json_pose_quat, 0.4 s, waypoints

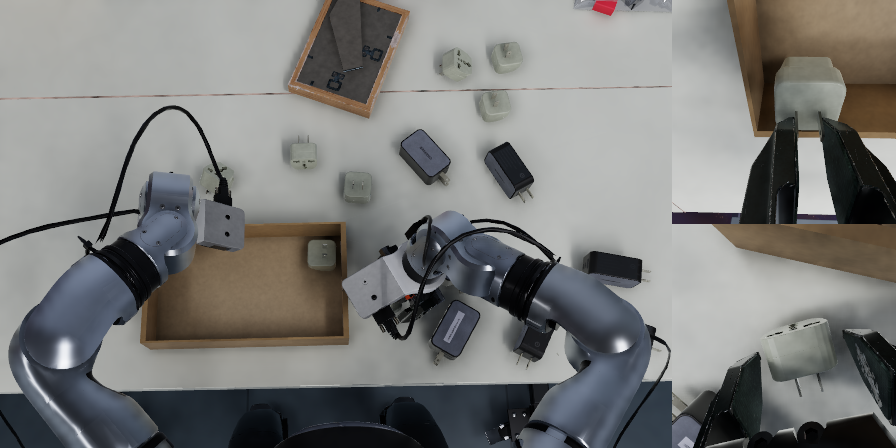R 251 -62 22, -16 30 -94, 88 47 0, 53. L 310 216 69, 0 26 -97, -100 0 0, 14. Camera 54 11 917, 31 -1 -95, -2 -100 0
{"right": {"position": [0.251, -0.062, 0.022], "rotation": [0.146, -0.507, -0.845, -0.089], "gripper": 0.053}, "left": {"position": [0.310, 0.216, 0.069], "rotation": [0.094, -0.700, 0.702, 0.093], "gripper": 0.014}}

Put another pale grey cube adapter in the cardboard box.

{"right": {"gripper": 0.054}, "left": {"position": [0.311, 0.216, 0.051], "rotation": [0.096, -0.701, 0.700, 0.092], "gripper": 0.000}}
